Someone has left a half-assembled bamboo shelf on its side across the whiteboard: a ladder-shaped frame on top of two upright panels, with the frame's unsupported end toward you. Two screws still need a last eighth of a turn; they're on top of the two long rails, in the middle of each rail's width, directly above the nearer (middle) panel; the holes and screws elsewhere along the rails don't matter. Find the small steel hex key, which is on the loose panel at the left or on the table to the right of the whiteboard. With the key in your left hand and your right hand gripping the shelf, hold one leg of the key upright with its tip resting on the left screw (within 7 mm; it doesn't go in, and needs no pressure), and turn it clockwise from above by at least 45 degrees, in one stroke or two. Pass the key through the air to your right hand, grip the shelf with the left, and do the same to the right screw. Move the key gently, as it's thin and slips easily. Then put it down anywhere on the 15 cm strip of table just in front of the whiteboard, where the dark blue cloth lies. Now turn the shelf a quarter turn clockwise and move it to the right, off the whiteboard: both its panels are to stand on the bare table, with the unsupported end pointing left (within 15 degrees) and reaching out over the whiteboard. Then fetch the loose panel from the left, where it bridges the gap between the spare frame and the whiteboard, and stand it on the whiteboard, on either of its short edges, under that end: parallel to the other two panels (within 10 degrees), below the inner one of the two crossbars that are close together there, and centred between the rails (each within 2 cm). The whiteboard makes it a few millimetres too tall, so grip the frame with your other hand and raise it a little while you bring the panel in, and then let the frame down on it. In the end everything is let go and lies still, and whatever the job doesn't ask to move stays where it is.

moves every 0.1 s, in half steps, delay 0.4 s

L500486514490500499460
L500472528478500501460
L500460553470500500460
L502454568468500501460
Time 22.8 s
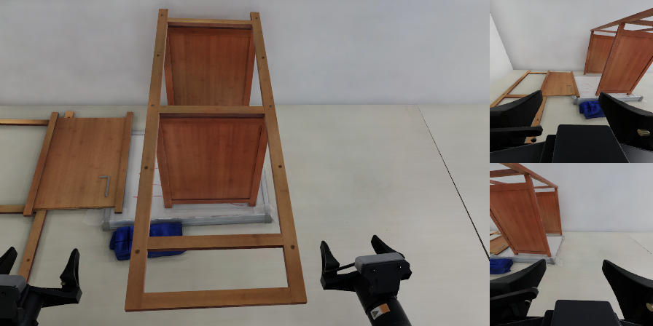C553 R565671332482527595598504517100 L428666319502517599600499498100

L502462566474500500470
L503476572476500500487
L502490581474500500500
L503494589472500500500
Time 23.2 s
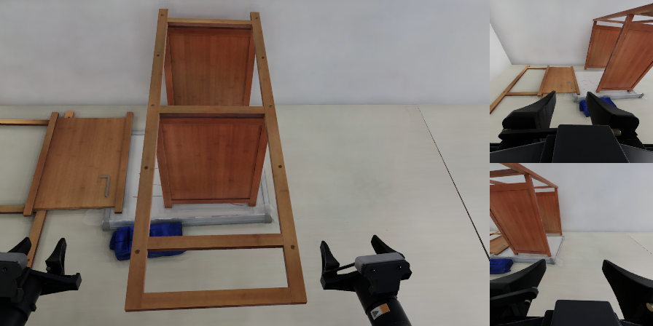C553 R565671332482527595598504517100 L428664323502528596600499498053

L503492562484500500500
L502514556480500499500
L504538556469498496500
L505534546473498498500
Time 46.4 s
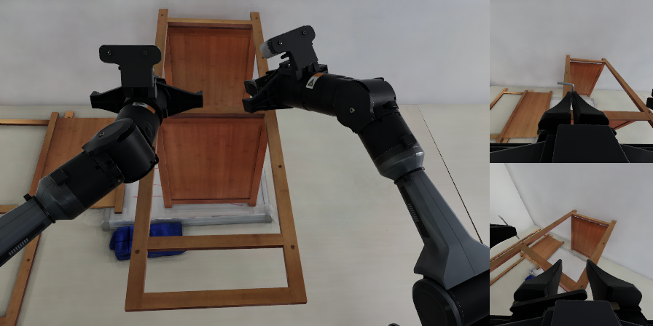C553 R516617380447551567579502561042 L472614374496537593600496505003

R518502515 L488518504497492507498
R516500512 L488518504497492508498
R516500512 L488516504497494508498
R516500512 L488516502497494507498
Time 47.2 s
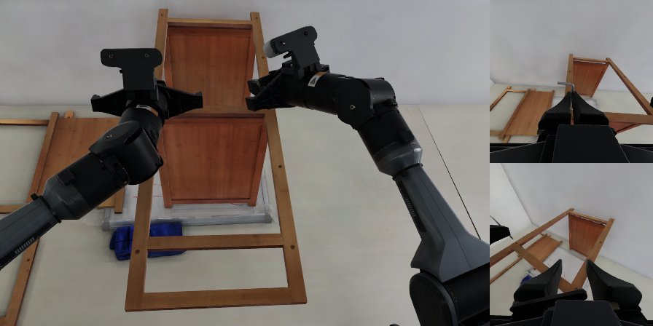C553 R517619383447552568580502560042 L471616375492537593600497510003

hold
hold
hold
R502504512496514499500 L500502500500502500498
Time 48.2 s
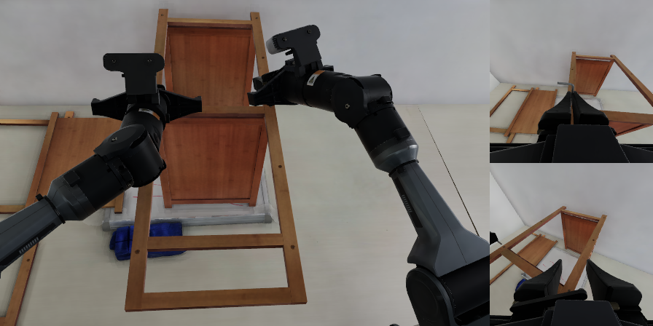C553 R520621387456554571586503551042 L470619375489538592599501512003

R511512531493546495500 L498494498
R509516523493538497500 L498496498
R508516515493528497500 L498498498503504495498
R505512509495518497500 L496498499
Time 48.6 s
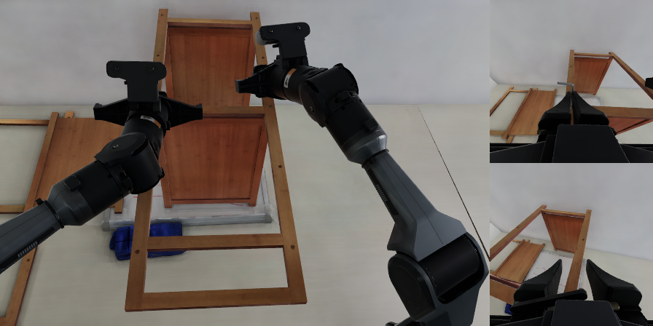C553 R520624393475558578596503529042 L471621374491537592600502509003

R503508504497510496500
R502508498500506498500 L498498500
R499508496 L498500500
R499512496498502498500
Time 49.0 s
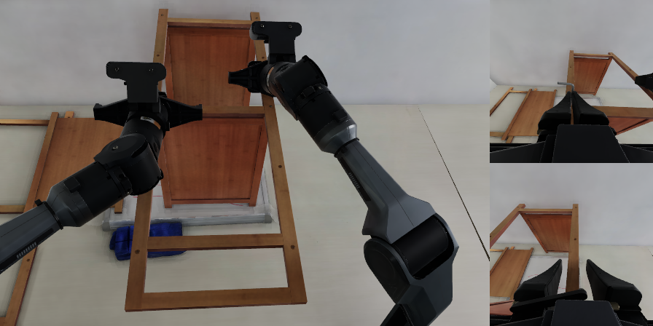C553 R521628398491562578599502510042 L471621374492536593600501508003

R497510496 L498500498
R498504498
hold
hold
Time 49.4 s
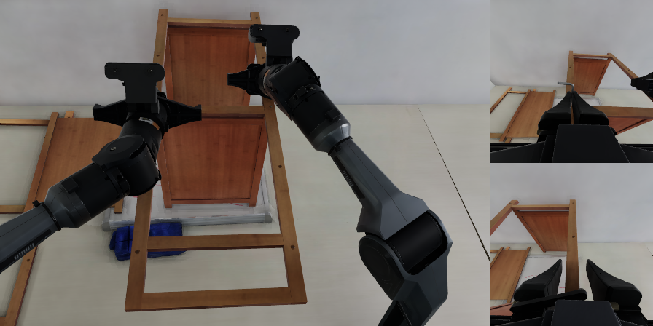C553 R521631398493564577600501507042 L471621374493536593600500507003

R500496498
R499496496
R500498498
R500498498
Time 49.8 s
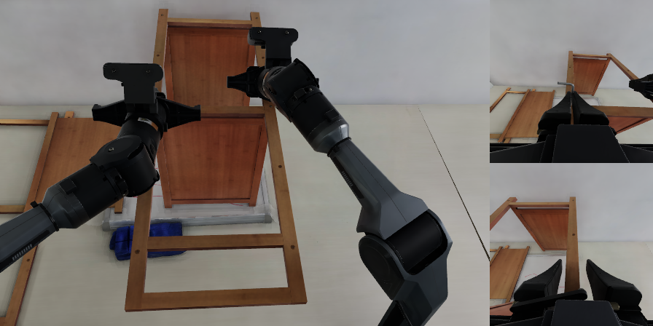C553 R521632398494564577600501507042 L471621374494535593600500507003

R500496498
R500496498
hold
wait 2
R502498500500500500460
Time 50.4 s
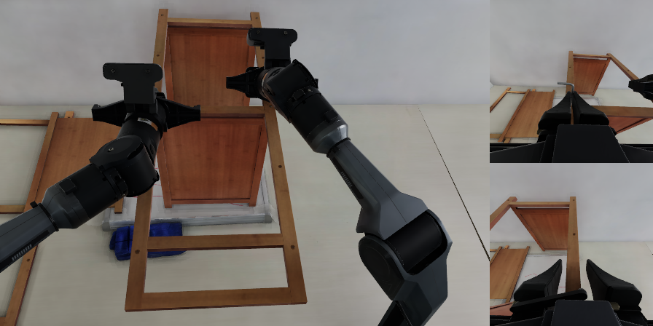C553 R521632398494564577600501507042 L471621374494535593600500507003

R502498500500500500460
R502498500500500500473
R502498500500500500480
R502498500500500500480
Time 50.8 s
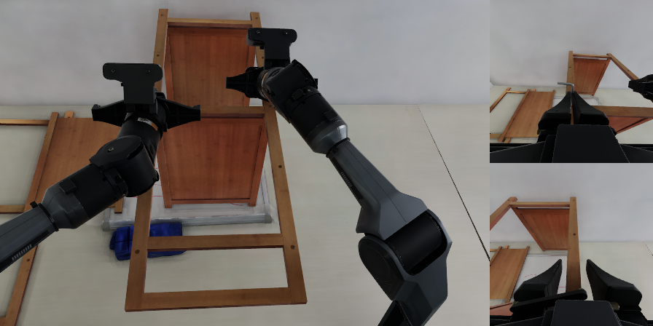C553 R521632398494564577600501507035 L471621374494536593600500507003

R502498500500500500480
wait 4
L498502502500508502498
L499502504498518502498
L501502504498526502498
L506502501500530502498
L510502499500530502498
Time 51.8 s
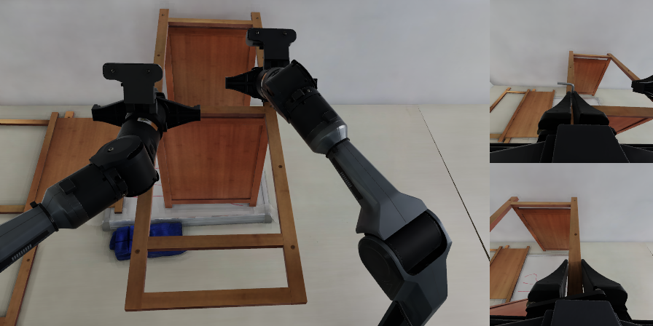C553 R521632398494564577600501508021 L470621374494535593600500507003

L510502499500530502498
L510500499500530502498
L510500499500530502498
L510500499502530502498
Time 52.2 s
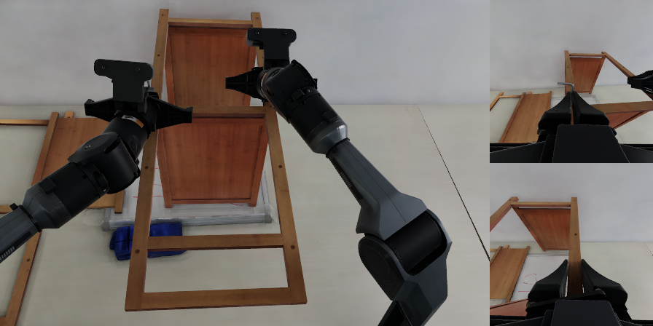C553 R521632398494564577600501508021 L469621375505536593600500495003

L510500499502530502498
L510500499502528500498
L510500499502528500498
L508502501502528502498
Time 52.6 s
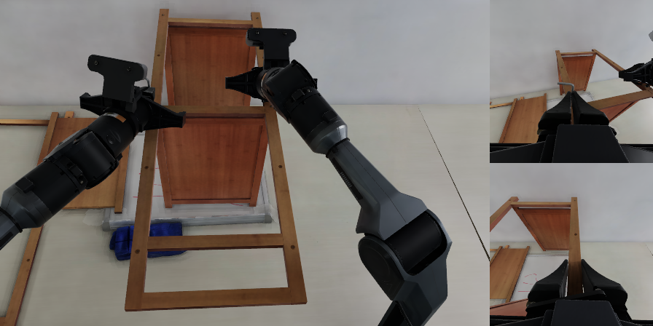C553 R521632398494564577600501508021 L470621375517536592598501482003

L508502501502528502498
L508502499500528502498
L508504499500528500498
L508504499500530502498
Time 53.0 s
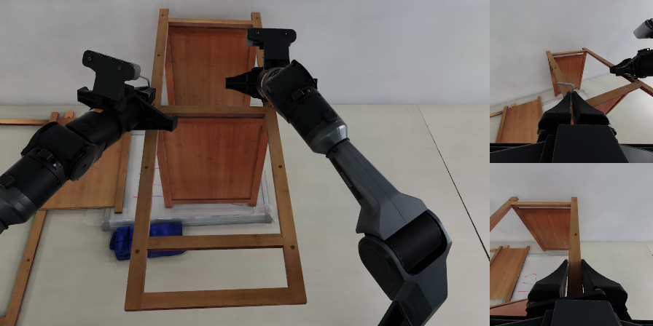C553 R521632398494564577600501508021 L470621375532536587594501465003

L508502501500530502498
L510502502500530502498
L510504502500530500498
L510504502500530500498
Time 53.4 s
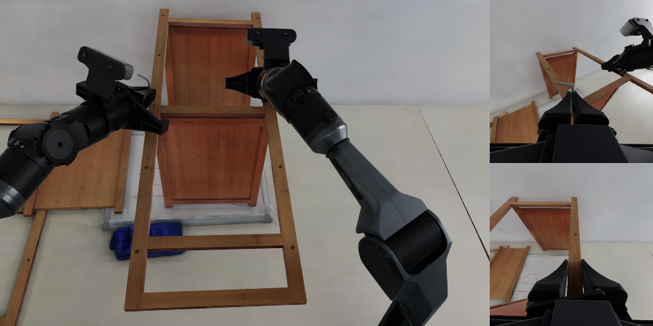C553 R521632398494564577600501508021 L470621374545536582588501452003

L510502502500530500498
L510502502500530502498
L508502503498530502498
L508502501500530500498
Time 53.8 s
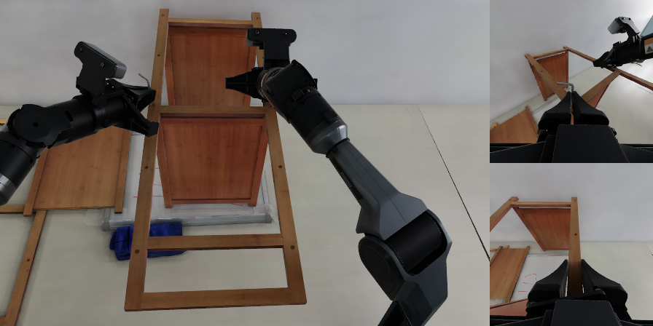C553 R521632398494564577600501508021 L470621374557536574579501439003

L508504501500530500498
L506502501500522500498
L507502503500512500498
L505502503
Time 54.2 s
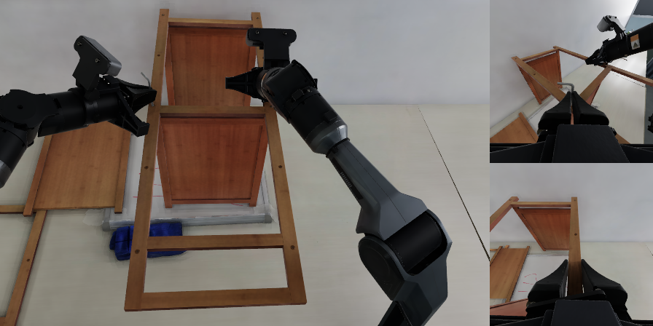C553 R521632398494564577600501508021 L471621374567537564569501427003

L505504505
L503502506
L503502506
L503502506
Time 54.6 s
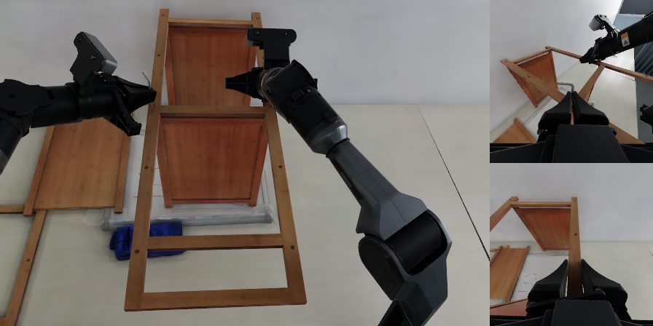C553 R521632398494564577600501508021 L471621374573537557561501421003

L503502504
hold
hold
hold
R500500500500500500522 L500496500
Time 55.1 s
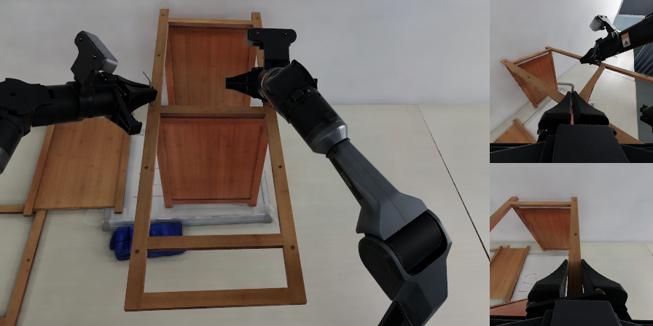C553 R521632398494564577600501508021 L471621374573537557561501421003

R500500500500500500522 L500488500
R500498500500500500517 L502480498
R498498500 L503474495
R499488496502500500500 L509470491500496500498
R499476494504500499500 L512470488
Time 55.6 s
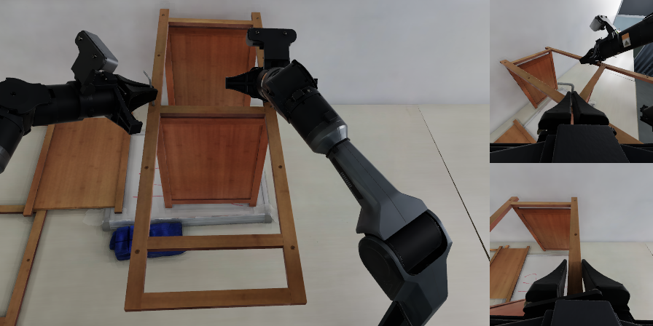C553 R521631398494564577600501508032 L471621375574536557561501421003

R495460482506494499500 L518470487502494498498
R490442471510488499500 L518464485504492497498
R481438454510480499500 L520462485506490499498
R471440444510472501500 L521460481508488499498
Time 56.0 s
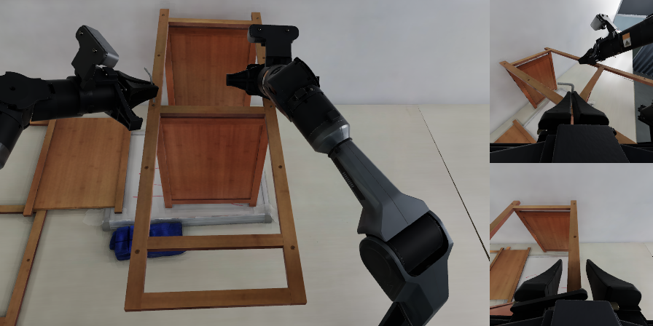C553 R521629397494563578600502507042 L472619374574538556560500420003

R473458453506474501500 L516464484508490499498
R468468450506470499500 L516466484508490497498
R464474445506466499500 L520470483506490497498
R464478449504468499500 L518472483506490497498
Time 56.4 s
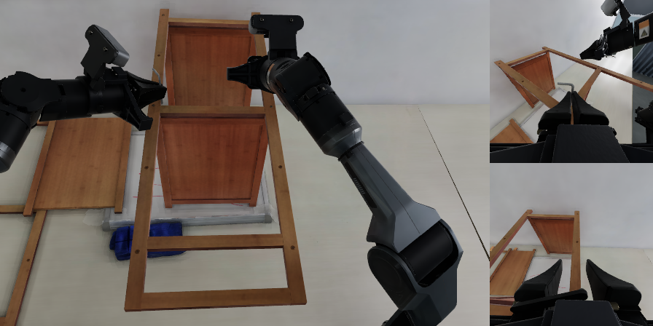C553 R520619392488558580599502514042 L476618373572539557562499422003

R461476443506466501500 L519474481506488497498
R458476437506464501500 L521476481506488497498
R462482447506468501500 L518478483505488495498
R459482443508466501500 L519480481505488495498
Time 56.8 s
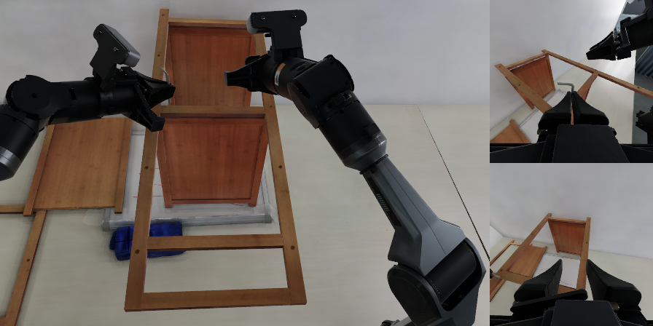C553 R516611383474555580596502529042 L480615371571538560564500424003

R459484441508466501500 L521480481505488495498
R462488447508468501500 L517480481505490495498
R463490453506472501500 L516478484505490495498
R464494459506474501500 L514478484507490495498
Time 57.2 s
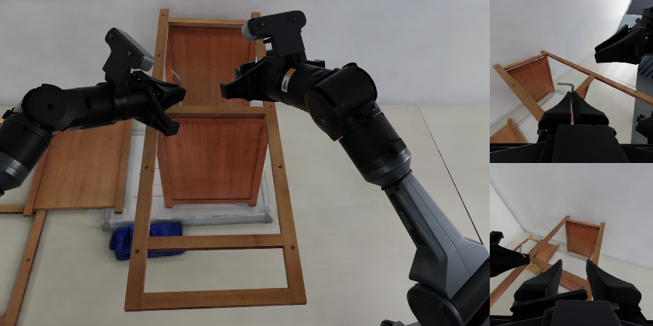C553 R511606373460552576589502546042 L485615369568538562567500426003

R464496465506478501500 L512478484507490495498
R470498472504482501500 L508478485507492495498
R477502479502486502500 L504478489507494495498
R478506487502488500500 L504476489507494495498
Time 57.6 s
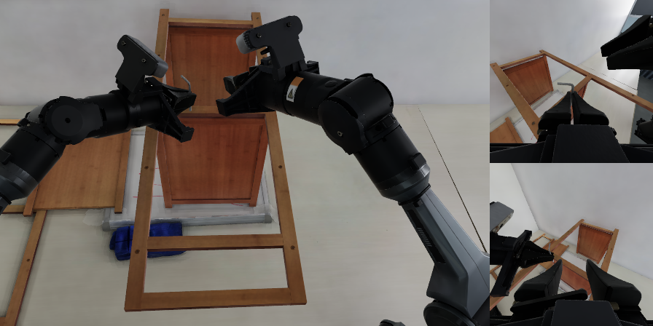C553 R506602364447548570580501560042 L489615366566538565570500429003

R475508492502490500500 L506476487507494495498
R473508494502490500500 L508478487507494495498
R473510496502490502500 L508476487507494493498
R473512498502490500500 L506476487507494493498
